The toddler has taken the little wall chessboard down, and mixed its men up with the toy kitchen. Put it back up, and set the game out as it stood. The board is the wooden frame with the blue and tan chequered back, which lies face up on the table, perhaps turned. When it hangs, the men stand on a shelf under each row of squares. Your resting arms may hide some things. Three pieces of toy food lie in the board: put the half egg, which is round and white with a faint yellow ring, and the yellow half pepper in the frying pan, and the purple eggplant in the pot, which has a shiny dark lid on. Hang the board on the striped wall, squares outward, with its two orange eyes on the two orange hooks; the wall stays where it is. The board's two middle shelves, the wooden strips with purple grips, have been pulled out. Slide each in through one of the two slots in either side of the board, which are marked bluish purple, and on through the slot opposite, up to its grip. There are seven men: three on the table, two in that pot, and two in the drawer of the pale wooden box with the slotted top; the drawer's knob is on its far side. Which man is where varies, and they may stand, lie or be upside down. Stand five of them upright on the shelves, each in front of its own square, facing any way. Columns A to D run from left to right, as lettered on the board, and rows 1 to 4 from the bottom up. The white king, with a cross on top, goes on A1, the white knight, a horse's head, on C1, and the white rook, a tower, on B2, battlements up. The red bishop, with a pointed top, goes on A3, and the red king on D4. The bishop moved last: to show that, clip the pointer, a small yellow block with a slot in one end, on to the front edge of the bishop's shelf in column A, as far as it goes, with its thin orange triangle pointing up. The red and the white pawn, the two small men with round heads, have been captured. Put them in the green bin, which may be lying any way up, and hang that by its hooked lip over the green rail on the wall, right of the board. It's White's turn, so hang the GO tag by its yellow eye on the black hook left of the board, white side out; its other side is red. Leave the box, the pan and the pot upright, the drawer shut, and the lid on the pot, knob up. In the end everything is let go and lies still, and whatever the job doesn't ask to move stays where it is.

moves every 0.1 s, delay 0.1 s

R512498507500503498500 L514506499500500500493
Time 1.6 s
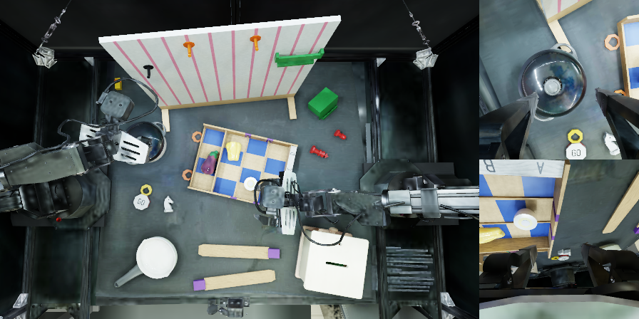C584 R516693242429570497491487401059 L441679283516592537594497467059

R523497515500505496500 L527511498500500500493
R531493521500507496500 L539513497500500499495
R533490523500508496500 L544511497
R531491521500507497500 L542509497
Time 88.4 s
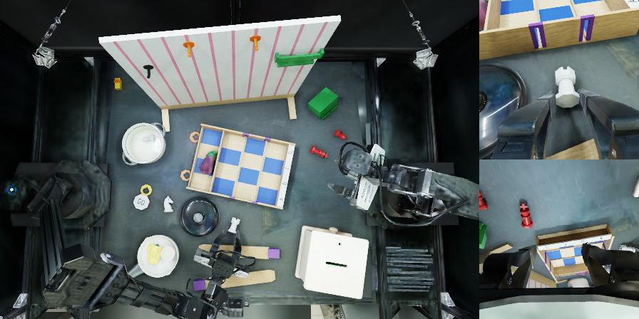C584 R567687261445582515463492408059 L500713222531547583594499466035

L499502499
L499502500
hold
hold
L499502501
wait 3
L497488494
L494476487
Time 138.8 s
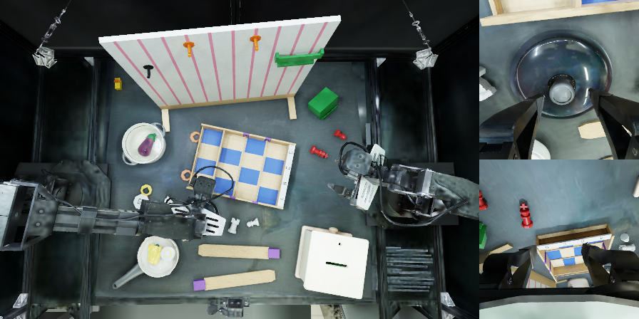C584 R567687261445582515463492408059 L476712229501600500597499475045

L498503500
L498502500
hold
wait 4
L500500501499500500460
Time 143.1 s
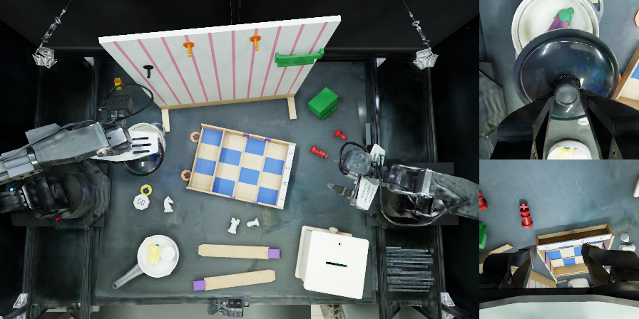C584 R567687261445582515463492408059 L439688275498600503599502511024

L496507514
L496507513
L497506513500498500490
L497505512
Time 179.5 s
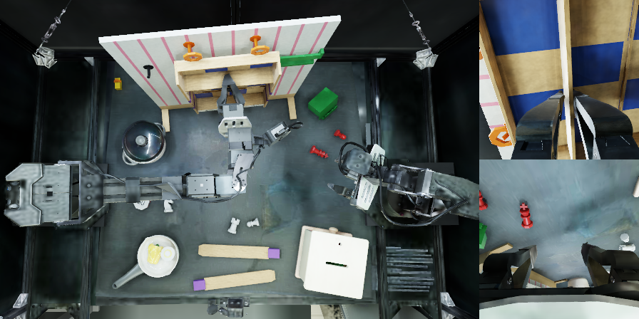C584 R567687261445582515463492408059 L498645310496506600500600494004

L493502513499497498497
L493502512499497498497
L493501512499497498497
L492501513499497498497
L493502513499497498497
L493501513499497498497
L493502513499497498497
L493502512499497498497
L493501513499497498497
L493502512499497498497
L494499510497499499497
L495497507495500500497
L495497501495500500497
L495497496497499499497
L496496492
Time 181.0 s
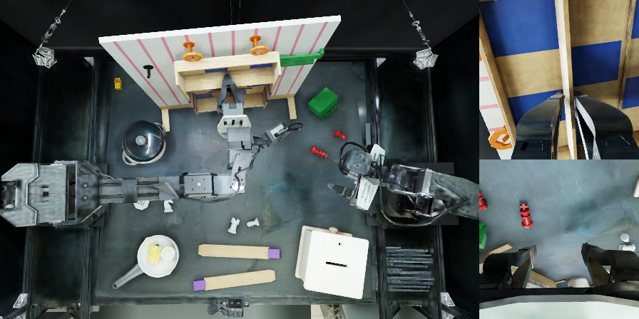C584 R567687261445582515463492408059 L498646310497510599498599489004

L497495490
L498493491
L498492493
L499491494
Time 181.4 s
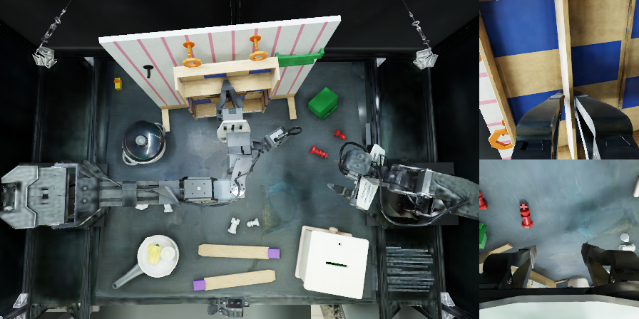C584 R567687261445582515463492408059 L498646307496512599497599488004

L498492495
L499492493
L500492492
L500492493
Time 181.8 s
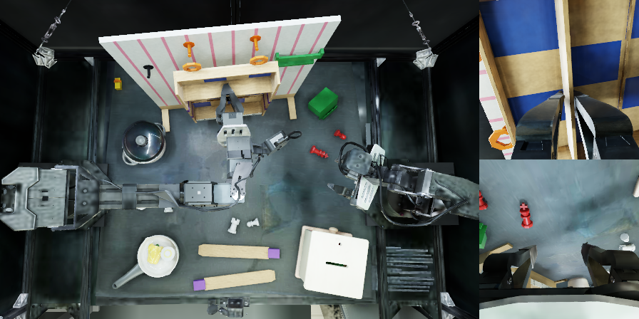C584 R567687261445582515463492408059 L498646305496512599497599488004

L499492496
L499492499
L499493500
L499492500
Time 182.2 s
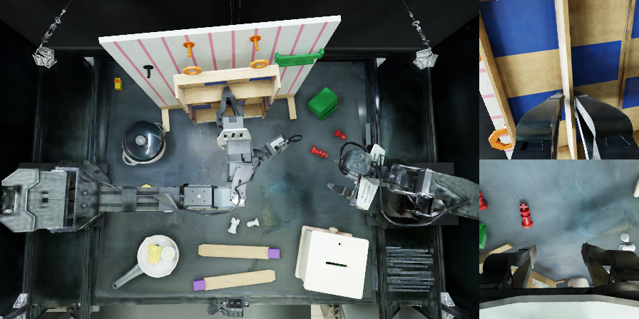C584 R567687261445582515463492408059 L498646304496511599497599488004

L499492500
L499492501
L499494500
L499495500
L499495500
L499495500
L499495500
L500495500
L499496500
L499496500
L499496500
L499496500
L499496500
L499496500
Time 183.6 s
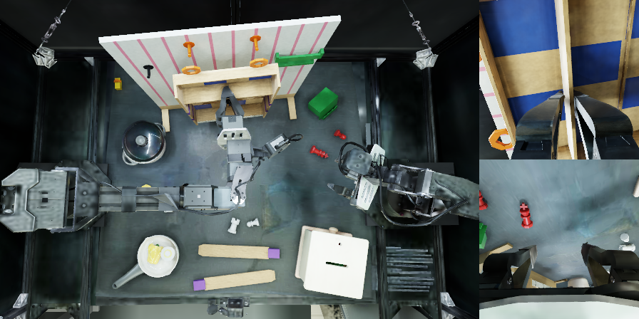C584 R567687261445582515463492408059 L498645304496511599499599489004

L500497500
hold
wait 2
L499499505499501501497
L499498510
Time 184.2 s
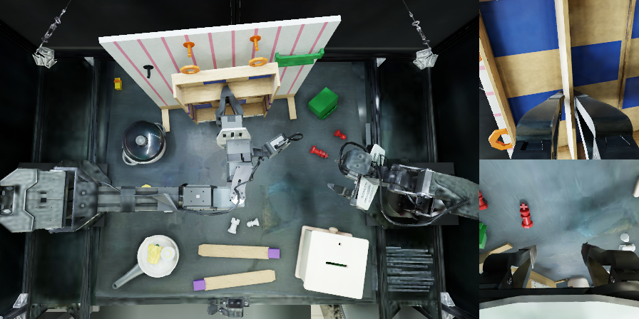C584 R567687261445582515463492408059 L498644304496511599500599489004

L499499514
L497502517
L496503519
L496503518
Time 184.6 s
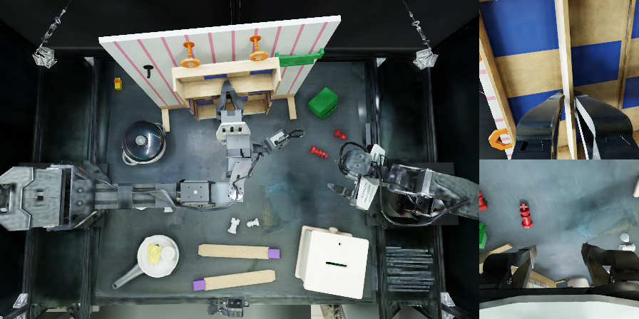C584 R567687261445582515463492408059 L498643307498512599501599488004

L496505516
L497507515500500503497
L497506511
L496506511
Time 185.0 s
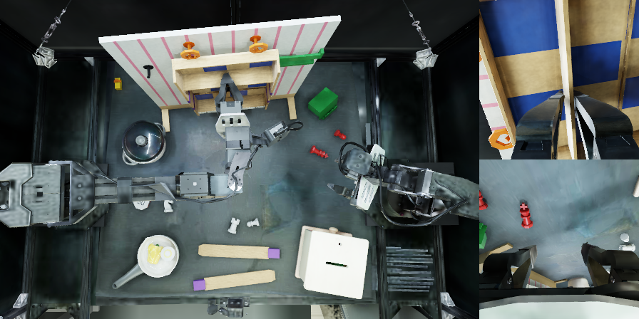C584 R567687261445582515463492408059 L498644310498512599500599488004

L496507510
L496507510
L496509508
L496511507
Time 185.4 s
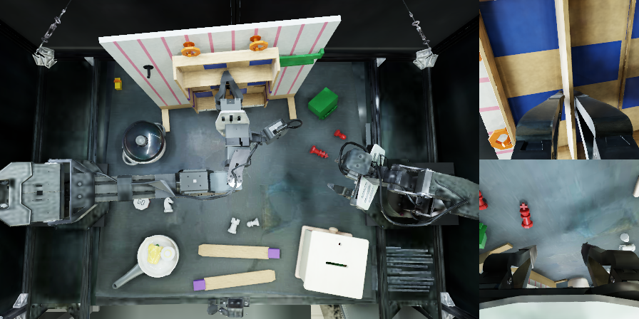C584 R567687261445582515463492408059 L498644311498512599500599488004

L496511507
L497510507
L497507506
L497507506
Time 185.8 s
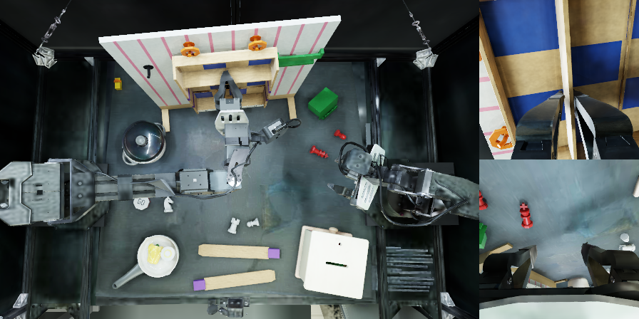C584 R567687261445582515463492408059 L497645312498511599500599489004

L497508506
L497508506
L497508506
L497508506
L497507506
L497507506
L497508506
L497507506
L497508506
L497508506
L497507505
L497508506
L497508505
L497508505
L497506505
L497507506
L498507505
L498504504499499502497
L498501503498499502497
L498499500498499502497
L498496496
L499496491
L501498487
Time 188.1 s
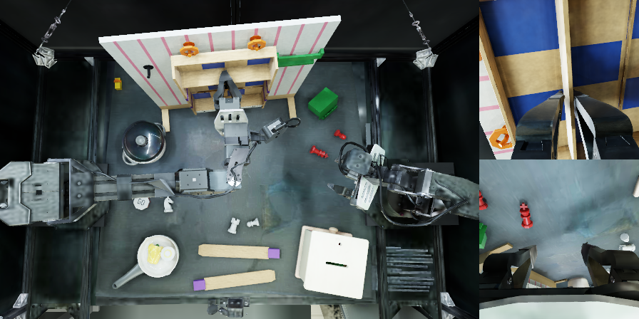C584 R567687261445582515463492408059 L497644311497512599499599488004

L502500489
L501501491
L500502492
L501501492
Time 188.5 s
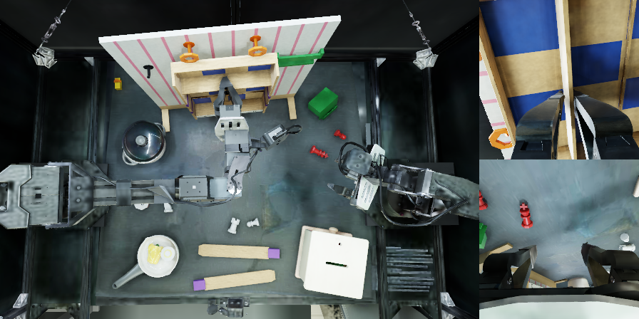C584 R567687261445582515463492408059 L497644307497512599499599488004

L501502493
L501502494
L501503494
L501502494
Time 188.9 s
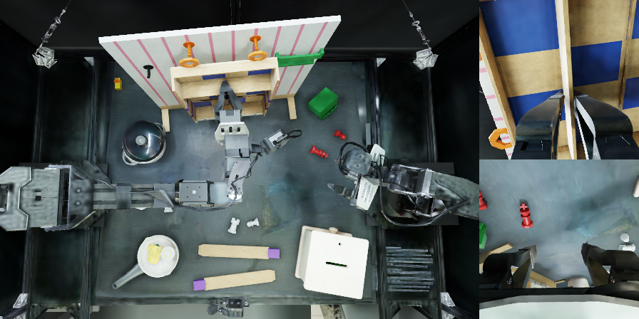C584 R567687261445582515463492408059 L497643305497512599499599488004

L501503492
L501502494
L501503497
L501503499
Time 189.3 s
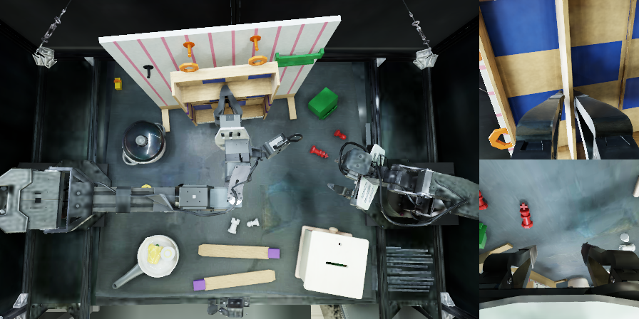C584 R567687261445582515463492408059 L497643303497512599500599488004

L501504501
L501505501
L500504501
L501505501
L501504500
L500504501
L500504501
L500504501
L500504501
L500504501
L501504500
L500504501
L500504501
L500504504
L500504506
L500504507
L500504509
L498503512
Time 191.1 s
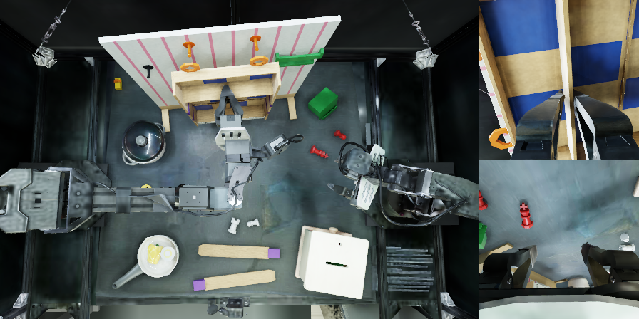C584 R567687261445582515463492408059 L498643303498513599500599487004

L498503512
L498503510
L499503507
L499502505
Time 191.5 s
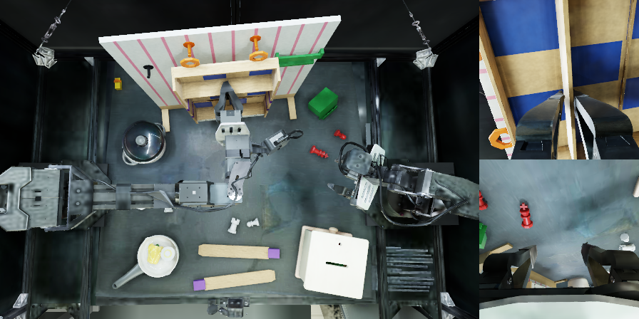C584 R567687261445582515463492408059 L498643305498513599500599487004

L499502505
L499503505
L499503505
L498502505
L499503505
L498502505
L498503505
L499503505
L499503505
L499503505
L498502505
L499503505
L498502504
L499502503
L499503502
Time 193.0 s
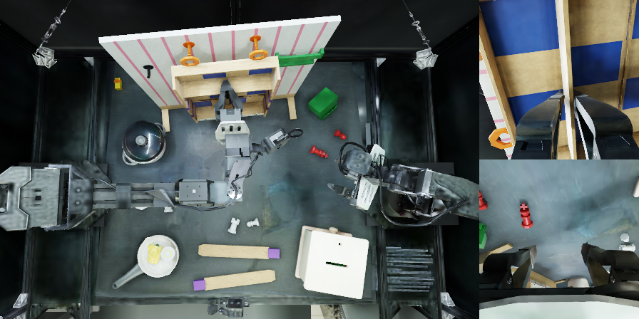C584 R567687261445582515463492408059 L498643306498513599499599487004

L499502502
L499502502
L499503503
L500503502
L499503502
L499502502
L499502503
L499502502
L499502502
L499503507
L499504511
L498503514
L497504515
L497504511
L497504510
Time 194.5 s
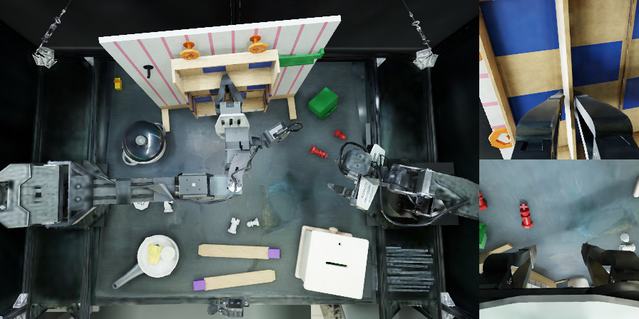C584 R567687261445582515463492408059 L498643309498513599500599487004

L497504510
L497505511
L496505512
L496505514
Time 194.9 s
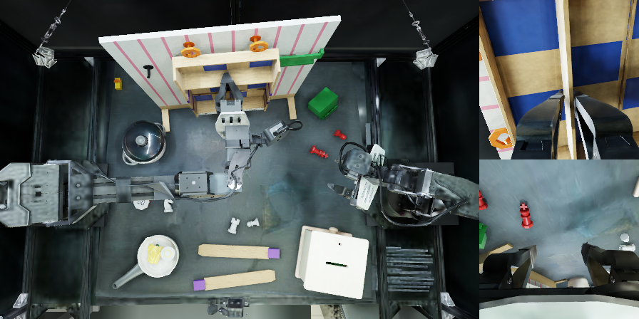C584 R567687261445582515463492408059 L498644310499513599499599487004

L495505515
L495504514
L495504512
L495502510
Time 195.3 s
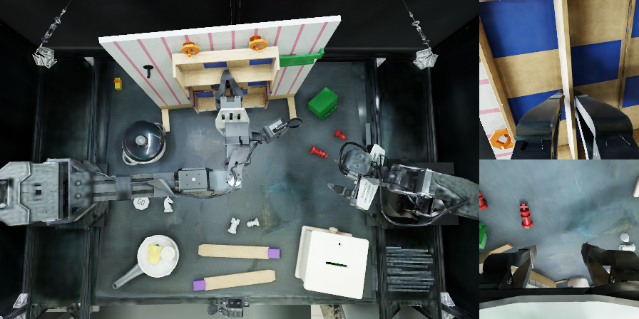C584 R567687261445582515463492408059 L498644313499514599499599486004

L496503506
L496503505
L496503505
L497502505
L497503505
L496503505
L497503505
L496503505
L497503505
L497503505
L497503505
L497503505
L497503505
L496506505
L497508505
L497509505
L497511505
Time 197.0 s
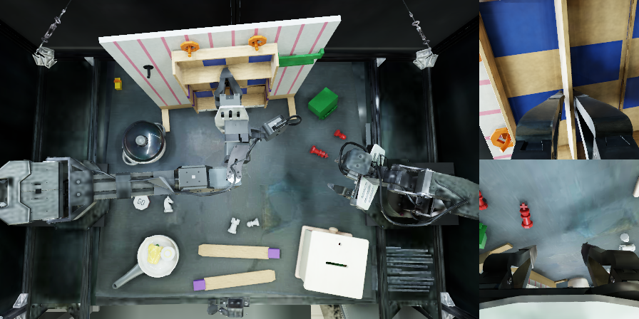C584 R567687261445582515463492408059 L497644313498513599500599487004

L498512504
L498513504
L498511504
L498511504500499503497
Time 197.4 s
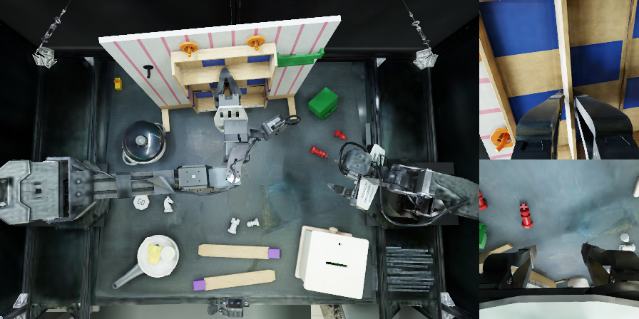C584 R567687261445582515463492408059 L497645313498513599500599487004

L498510504500499503497
L498510504500499503497
L499509503
L499510504
L499509504
L499509503
L499510504499499503497
L499509504
L499509504
L499510503
L499509503
L500508503
L500508503
L500508503
L499508503
L500508502
L499506502
L499506501
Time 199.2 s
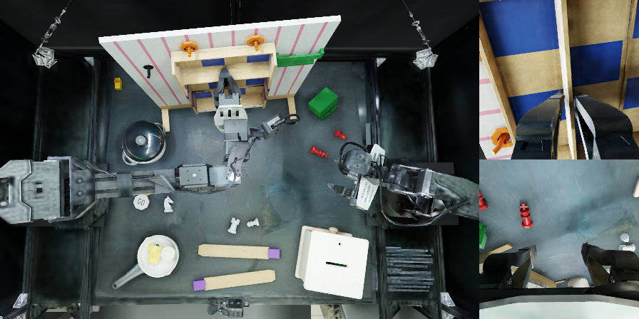C584 R567687261445582515463492408059 L497646314497513599499599487004

L499506501
L500506501
L500506501
L500506501
L500506501
L500506501
L499504501
L499504501
L499504502
L499503501
L499503501
L500503500
L500503500
L499503501
L499503501
L500502501
L499503501
L499503501500500501527
L499503501500500501527
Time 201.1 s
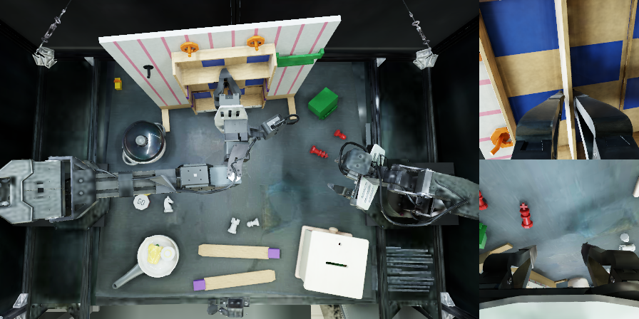C584 R567687261445582515463492408059 L496647314497513599498599487010

L500502500500500500520
hold
L501502500
hold
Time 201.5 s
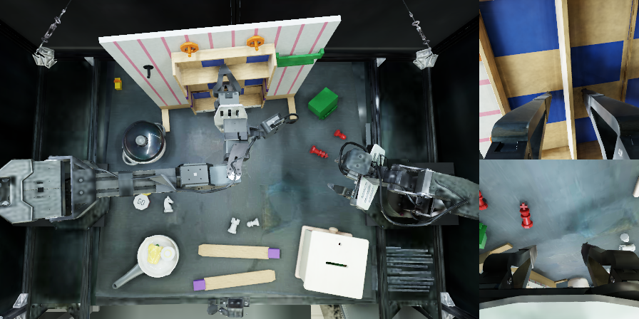C584 R567687261445582515463492408059 L496647314497513599498599487030

hold
L500503500
L501502499
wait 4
R500487492499496501500 L500500491
R501474484498492501500 L501499482
R500472484498492502500 L501499481
R500467484497488503500 L503498475
R501463485495484503500 L502497473
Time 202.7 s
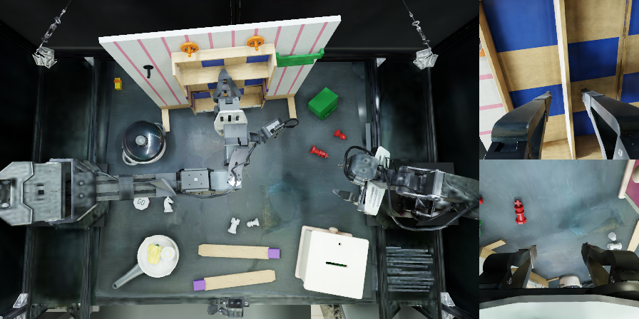C584 R568680255444583507473490404059 L496647310496513599498599487030

R500468490495488503500 L501498477
R501472497494488503500 L502496476
R501472499493483504500 L502495473
R502478512492482504500 L502496479
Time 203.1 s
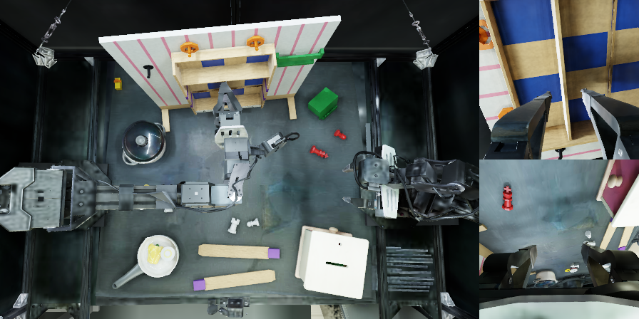C584 R569670254442581491494485401059 L496647303496513599497599487030

R501485519491481504500 L502496487
R501496527491482504500 L502497494
R501503531491482504500 L501497497
R501505527493487503500 L501497498
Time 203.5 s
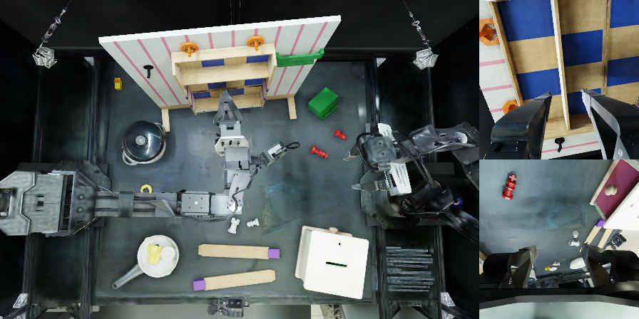C584 R570669263445578471518477404059 L497647300497513599497599487030

R500509528494489503500 L501497498
R500513530495489503500 L501497497
R501515534495489503500 L502497497
R501509524497493503500 L501498497
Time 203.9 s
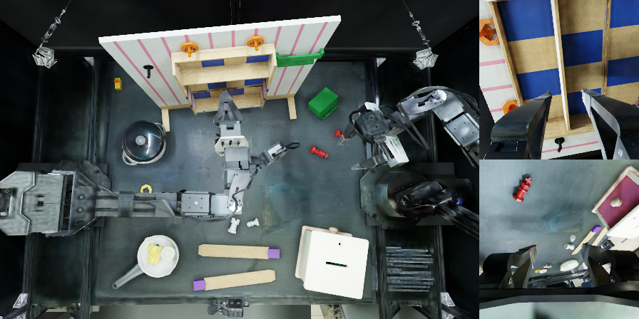C584 R570674274448574458532472410059 L497647300497513599497599487030

R501510524498493502500 L501497497
R501513528498492502500 L502497497
R502517533497491502500 L501497498
R501511523498494502500 L501497498
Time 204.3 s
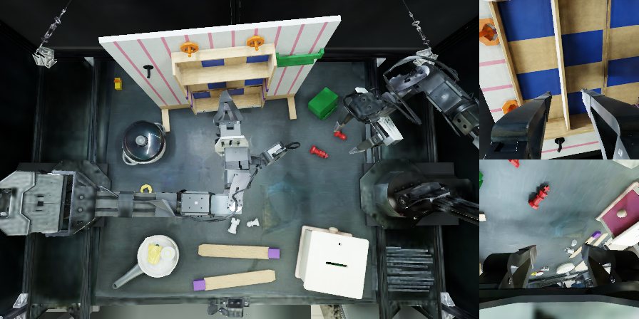C584 R571680284451572451541470414059 L497647300497513599497599487030

R501512524498494502500 L501497497
R501514528499493502500 L501498498
R502518533498492502500 L501498497
R502510523499495502500 L501497498
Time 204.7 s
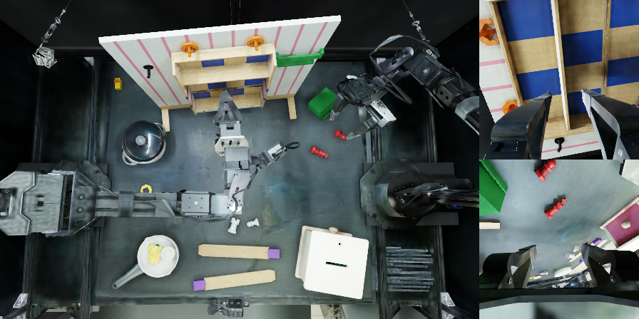C584 R571687294455571445548468418059 L497646300497513599497599487030

R502510523499495502500 L501498498
R502513527499494502500 L501498498
R502517532498493502500 L501498498
R501510523499496502500 L501498498
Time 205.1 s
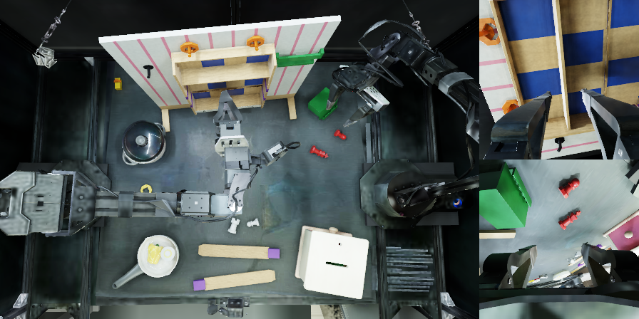C584 R572693303458569441554466423059 L497646300496513599498599487030

R502510523499496502500 L501498498
R502511525499495502500 L501499498
R502512526499495502500
R501509523500496502500
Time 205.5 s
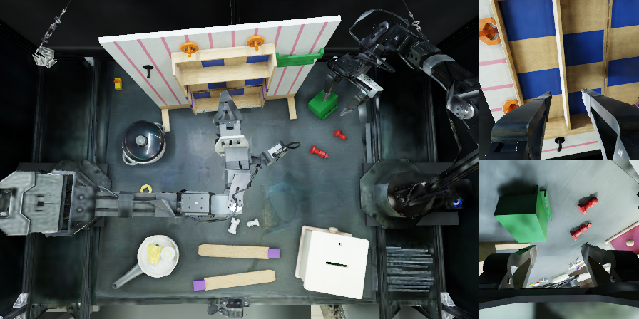C584 R572700311461567437558465427059 L497646300496513599498599487030

R501503514501497501500 L501499498
R501500511
R501499511500498502500
R501500511 L501498498
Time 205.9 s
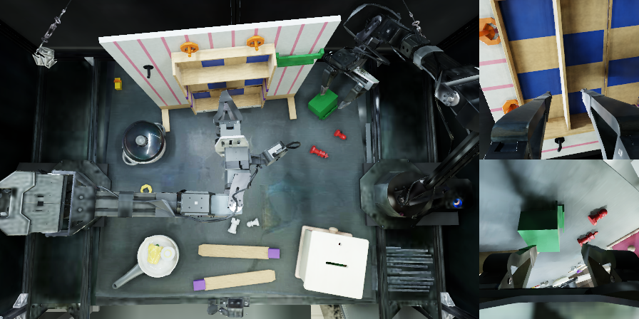C584 R572704316462567436560465428059 L497646300496513599498599487030

R501499509
R501497508501498501500 L501499498
R501496507
R500496506
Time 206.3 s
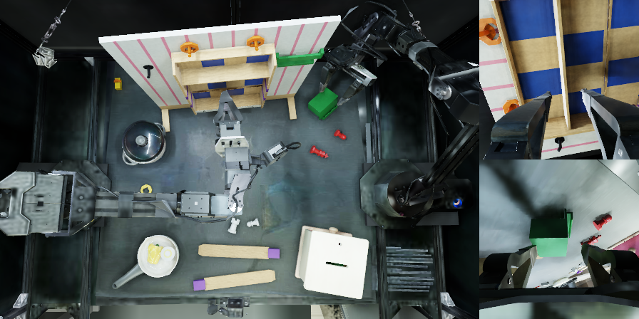C584 R572706319463566435561464429059 L497646300497513599498599487030

R500496506
R500495506501498502500
R500493504
R500492502
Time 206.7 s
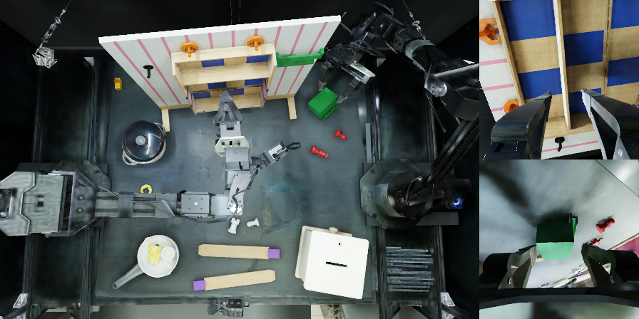C584 R572707321464566434562464430059 L497646300497513599498599487030

R500492501
R500492501
R501491501
R500491500
R500491501
R500491501
R500491501
R500491500
R500491500
R500491500
R500491501
R498497498
R496502496
R494505494
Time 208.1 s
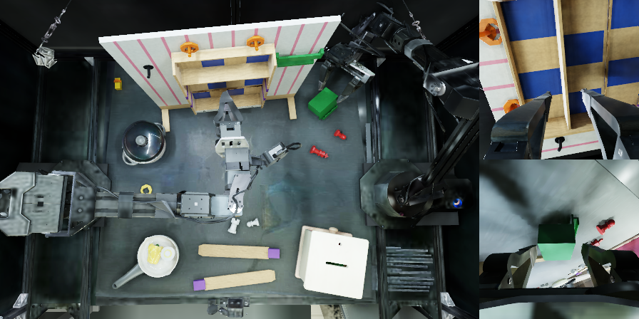C584 R572708321464566435562465430059 L497646299497513599498599487030

R494504494
R494503492
R494503491
R494502491
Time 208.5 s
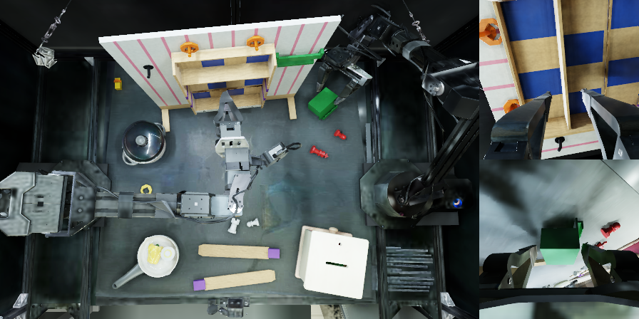C584 R571710320463567435562466429059 L497646299497513599498599487030

R494503490
R494503490
R495501491
R496499494
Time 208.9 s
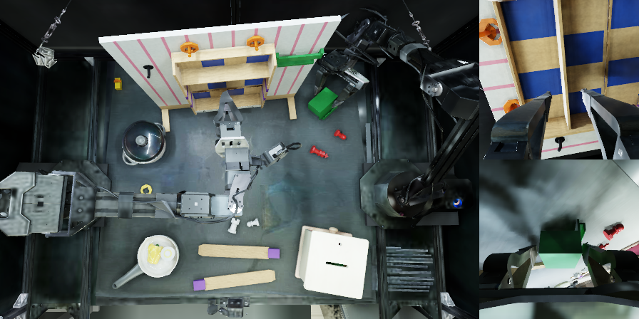C584 R570712318463567435562466430059 L497646299497513599498599487030

R497498495
R498497495
R497497495
R498496496
R497496496
R497496496
R498496495
R498496496
R497496496
R497496496
R497496496
R497496496
R496496494
R495496491
R495495492
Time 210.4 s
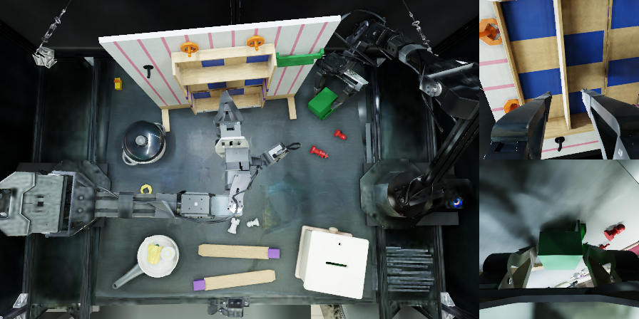C584 R570713317463566435562465430059 L497646299497513599498599487030

R496494494
R497493496
R497493497
R497493497
R497494497
R497493498
